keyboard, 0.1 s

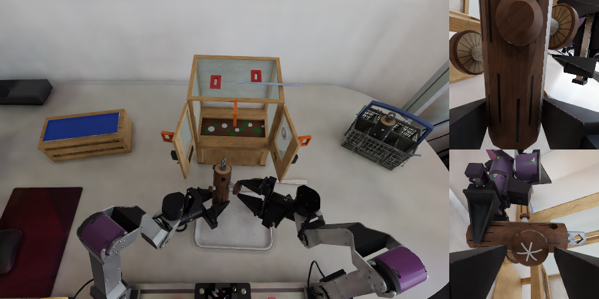R 58 682 276, -90 9 43, 6 -94 33, 58. L 0 768 282, 83 27 48, 54 -25 -80, 51. Camera 848, 1 85 52, 100 -1 0

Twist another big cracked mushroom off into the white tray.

R> a1 x6 L> x41
